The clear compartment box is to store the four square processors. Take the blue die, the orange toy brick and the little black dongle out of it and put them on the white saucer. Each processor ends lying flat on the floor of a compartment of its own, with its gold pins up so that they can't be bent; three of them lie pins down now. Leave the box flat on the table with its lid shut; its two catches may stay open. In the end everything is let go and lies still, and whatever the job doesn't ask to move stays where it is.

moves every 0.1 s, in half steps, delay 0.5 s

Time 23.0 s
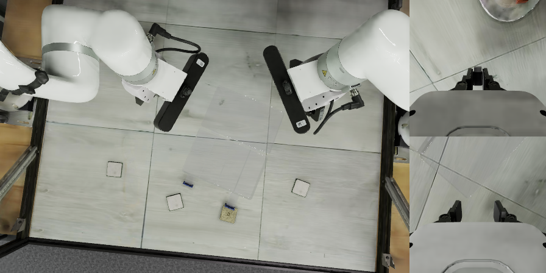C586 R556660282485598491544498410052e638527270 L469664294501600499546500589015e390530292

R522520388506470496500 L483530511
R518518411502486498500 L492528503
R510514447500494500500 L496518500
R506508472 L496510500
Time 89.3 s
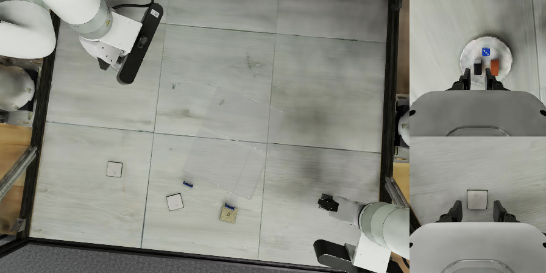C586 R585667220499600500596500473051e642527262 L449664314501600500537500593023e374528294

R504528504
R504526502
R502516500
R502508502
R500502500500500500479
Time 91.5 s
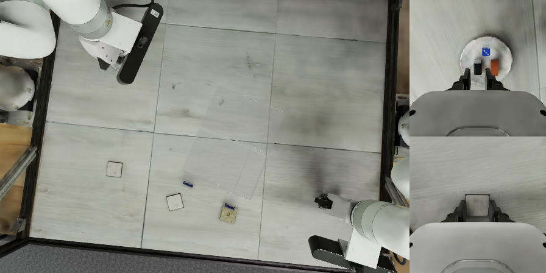C586 R585673220500600500596500473042e633528260 L449664314501600500537500593023e374528294

R500496500
R500492500
R500476500
R500462500
R496466496
R494476496
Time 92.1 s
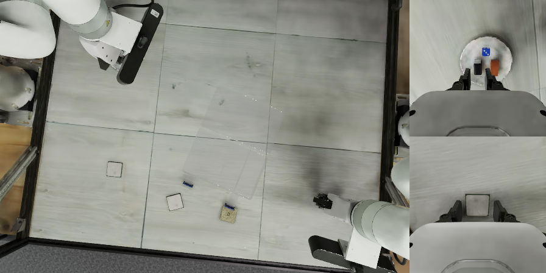C586 R585673220500600500596500473051e634528260 L449664314501600500537500593023e374528294

R498492500
R498502498
R502504500
hold
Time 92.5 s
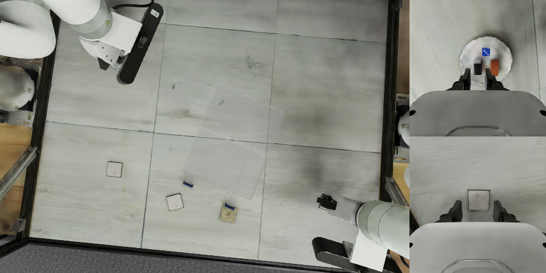C586 R585668220500600500596500473051e640527261 L449664314501600500537500593023e374528294

hold
hold
R500504500
R500506500
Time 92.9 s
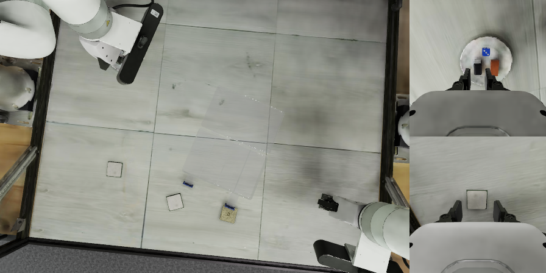C586 R585667220499600500596501473051e643527262 L449664314501600500537500593023e374528294

R500518502
R500528500
R504530502
R504524502
R504514502
R502508502
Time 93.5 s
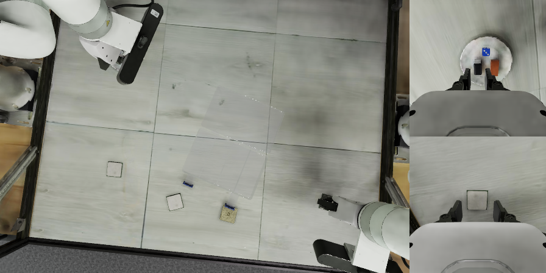C586 R585668220499600500596501473051e641527261 L449664314501600500537500593023e374528294

R500504500500500500478
R500502500500502498478
R500500500500502500485
hold
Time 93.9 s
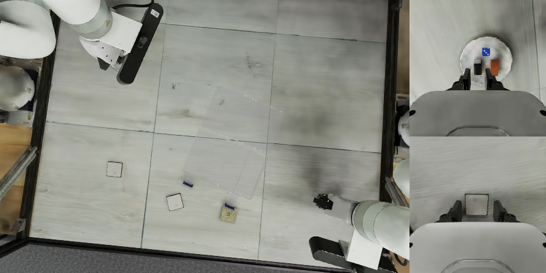C586 R585673220499600500596501473051e634528260 L449664314501600500537500593023e374528294

hold
hold
hold
hold
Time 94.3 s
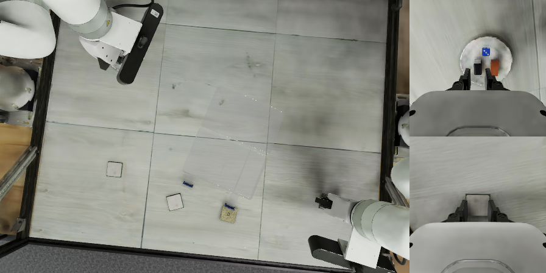C586 R585673220500600500596500473032e633528260 L449664314501600500537500593023e374528294

hold
hold
hold
R500500500500500500521
R500500500500500500521
R500500500500500500515
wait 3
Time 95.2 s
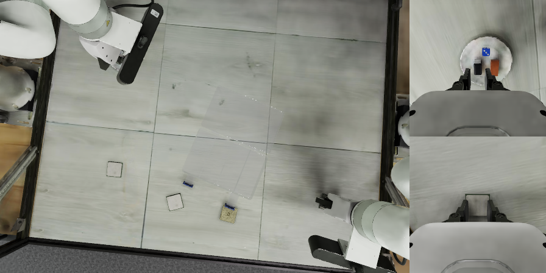C586 R585673220500600500596500472034e633528260 L449664314501600500537500593023e374528294

hold
R500496500
R500490500
R500476500
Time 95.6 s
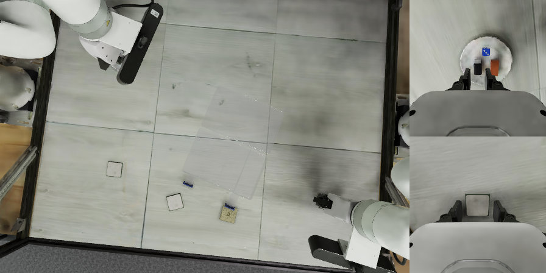C586 R585673220500600500596500472051e633528260 L449664314501600500537500593023e374528294

R498462500
R496466496
R494476496
R498492500
R498502500
R500504500
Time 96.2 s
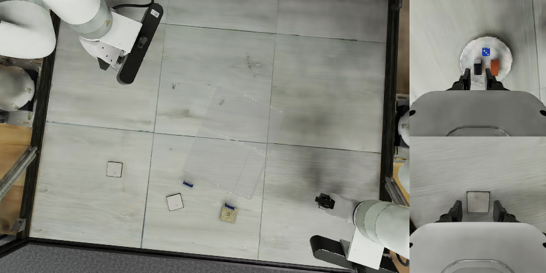C586 R586670220501600500596499472051e637528261 L449664314501600500537500593023e374528294

hold
hold
hold
R502504500
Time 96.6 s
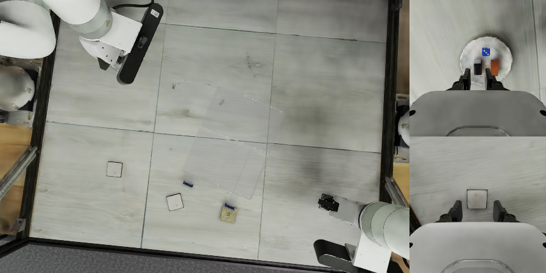C586 R585666220499600500596501472051e643527262 L449664314501600500537500593023e374528294

R502508500
R502518500
R500526500
R504528502
R504526502
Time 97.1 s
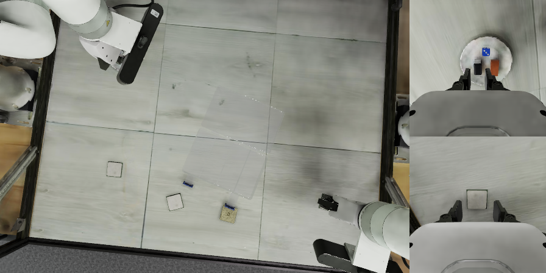C586 R585667220499600500596501472051e642527262 L449664314501600500537500593023e374528294

R502516502
R502508502
R500502500500500500479
R500502500500500500479
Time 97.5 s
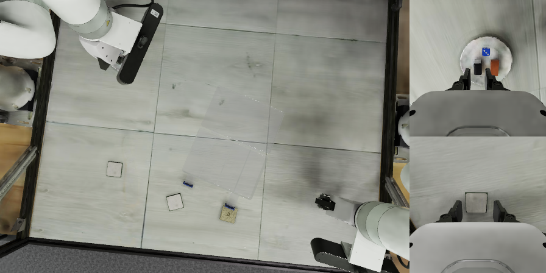C586 R585671220499600500596501472051e638528261 L449664314501600500537500593023e374528294

R500500500500500500485
hold
hold
hold
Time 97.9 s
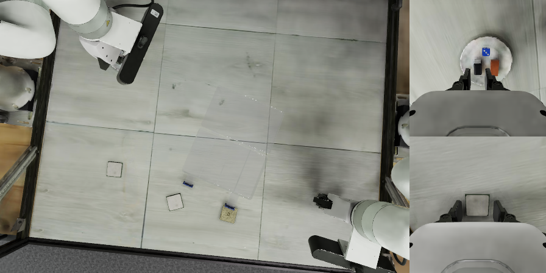C586 R585673220499600500596500473048e633528260 L449664314501600500537500593023e374528294

hold
hold
hold
hold
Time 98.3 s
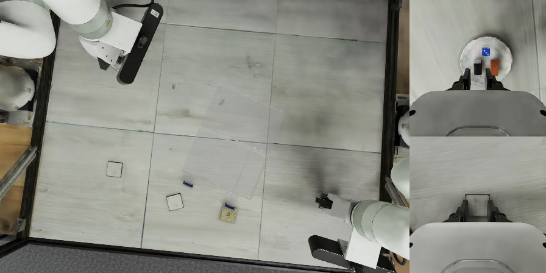C586 R585673220500600500596500472031e633528260 L449664314501600500537500593023e374528294

hold
R500500500500500500521
R500500500500500500521
R500500500500500500515
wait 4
R500496500
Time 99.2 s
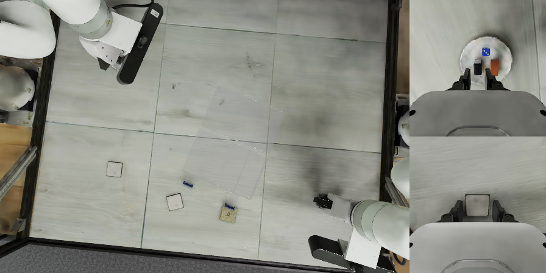C586 R585673220500600500596500472049e633528260 L449664314501600500537500593023e374528294

R500492500
R500476500
R500462500
R496466496
R494476496
R498492500
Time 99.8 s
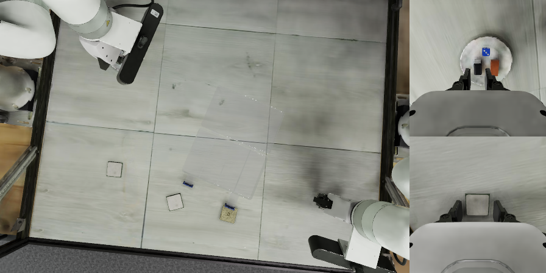C586 R585673220500600500596500472051e634528260 L449664314501600500537500593023e374528294

R498502500
R500504500
hold
hold
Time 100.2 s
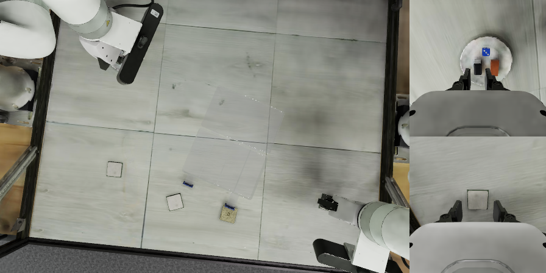C586 R585667220500600500596500472051e642527261 L449664314501600500537500593023e374528294

hold
hold
R502504500
R502508500
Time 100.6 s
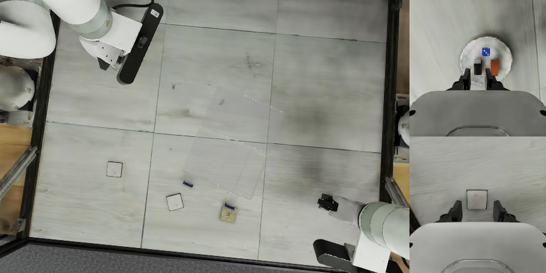C586 R585667220499600500596501472051e643527262 L449664314501600500537500593023e374528294

R502518502
R500526502
R504528502
R504526502
R502516502
R502508502
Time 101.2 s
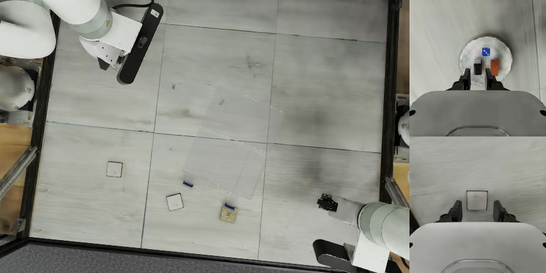C586 R585668220499600500596501473051e641527261 L449664314501600500537500593023e374528294

R500502500500500500479
R500502500500500500479
R500500500500500500485
hold
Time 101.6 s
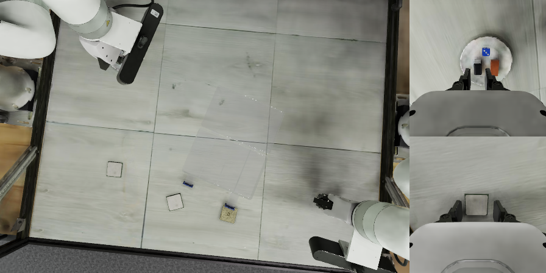C586 R585673220499600500596501473051e634528260 L449664314501600500537500593023e374528294

hold
hold
hold
hold
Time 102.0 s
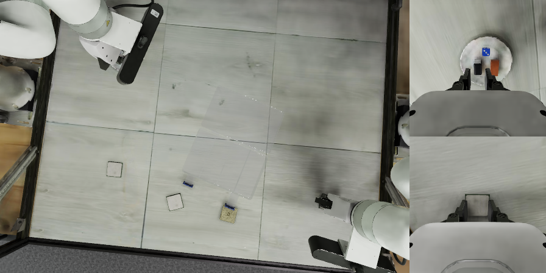C586 R585674220500600500596500473033e633528260 L449664314501600500537500593023e374528294

hold
hold
hold
R500500500500500500521
R500500500500500500521
R500500500500500500515
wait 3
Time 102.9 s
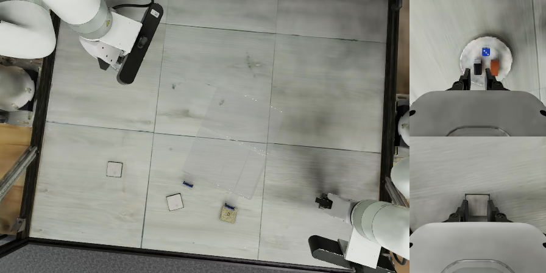C586 R585673220500600500596500473034e633528260 L449664314501600500537500593023e374528294

hold
R500496500
R500492500
R500476500
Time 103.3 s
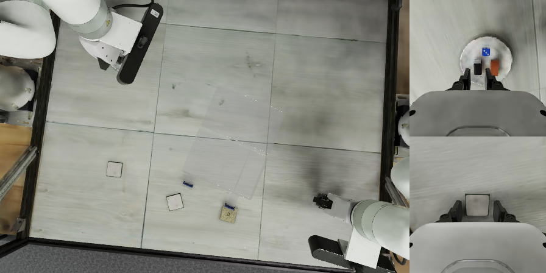C586 R585673220500600500596500473051e633528260 L449664314501600500537500593023e374528294

R500462500
R496466496
R494476496
R498492500
R498502498
R502504500
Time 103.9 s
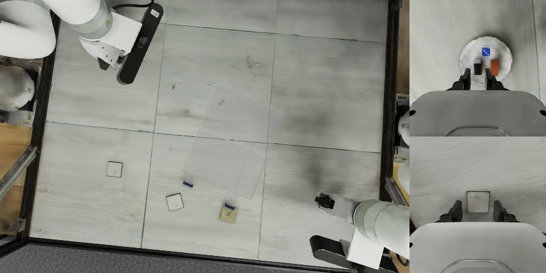C586 R586670220501600500596499472051e637528261 L449664314501600500537500593023e374528294

hold
hold
hold
R500504500
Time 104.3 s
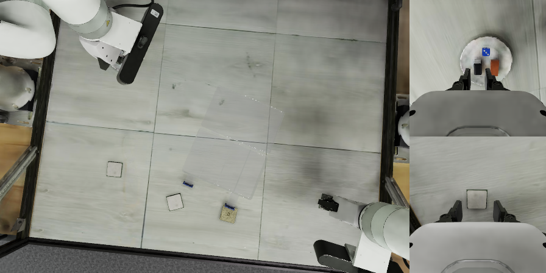C586 R585666220499600500596501473051e643527262 L449664314501600500537500593023e374528294

R500508500
R500518502
R502528502
R504530502
R504526502
R502514502
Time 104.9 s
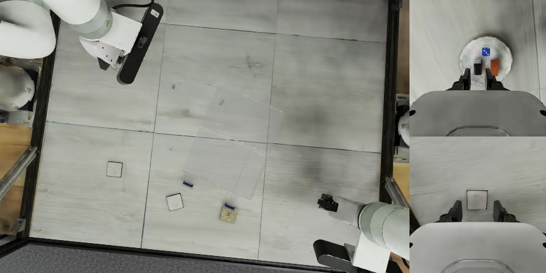C586 R585667220499600500596501473051e642527261 L449664314501600500537500593023e374528294

R502508500
R500502500500500500479
R500500500500500498479
R500500500500500500485
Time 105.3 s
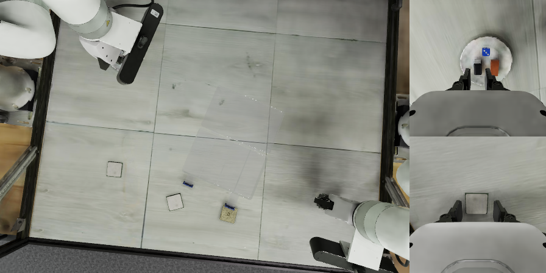C586 R585672220499600500596501473051e636528260 L449664314501600500537500593023e374528294

hold
hold
hold
hold
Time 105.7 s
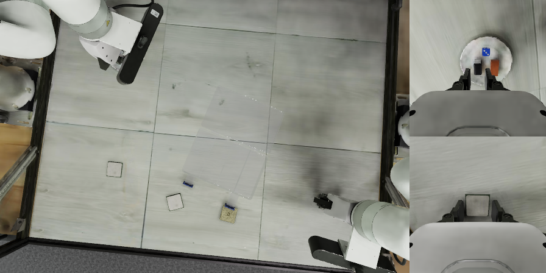C586 R585674220500600500596500473040e633528260 L449664314501600500537500593023e374528294

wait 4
R500500500500500500521
R500500500500500500521
R500500500500500500515
hold
hold
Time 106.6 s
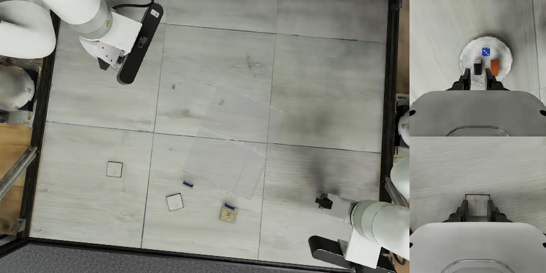C586 R585674220500600500596500473031e633528260 L449664314501600500537500593023e374528294

hold
hold
R500496500
R500490500
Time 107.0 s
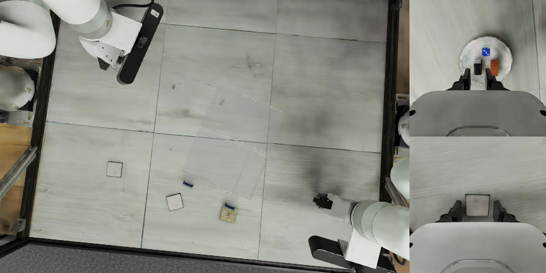C586 R585674220500600500596500473051e633528260 L449664314501600500537500593023e374528294

R498476500
R498462500
R496466498
R494476496
R498492498
R498500498
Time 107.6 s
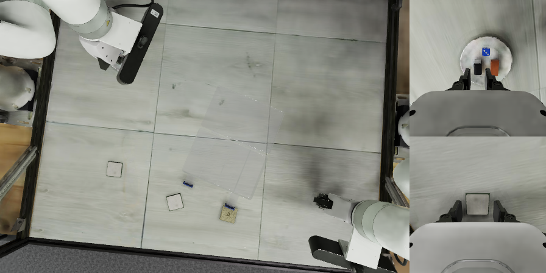C586 R585672220500600500596500473051e635528260 L449664314501600500537500593023e374528294

hold
hold
hold
hold
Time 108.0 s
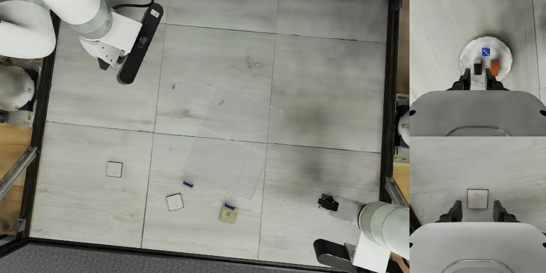C586 R585667220500600500596500473051e643527261 L449664314501600500537500593023e374528294

R500504500
R500508500
R502518502
R502526502
R504528502
R504526500
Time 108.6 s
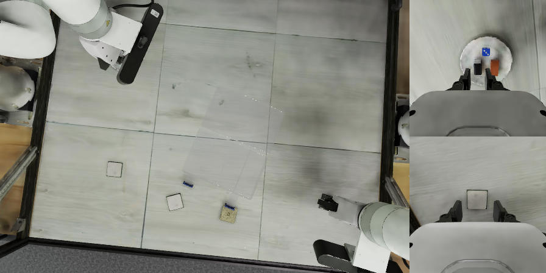C586 R585667220499600500596500473051e642527261 L449664314501600500537500593023e374528294

R502516500
R502508502
R498502500500500500478
R500500500500502500479
